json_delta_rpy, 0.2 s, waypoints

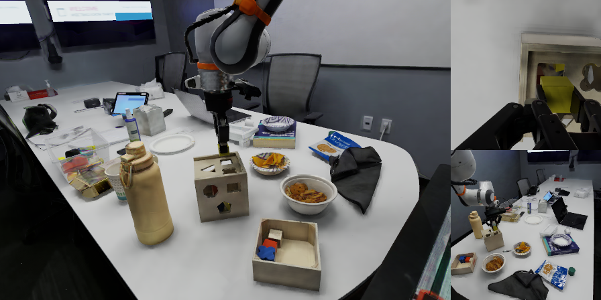R 578 127 177, -1 0 -100, -83 56 1, 29. Camera 70 558 476, 69 -59 -42, -68 -73 -8

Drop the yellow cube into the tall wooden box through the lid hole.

{"arm": {"position": {"x": -0.2, "y": 0.1, "z": -0.1}, "rotation": {"roll": -0.1, "pitch": -0.1, "yaw": -0.8}, "grip": 0.00}}
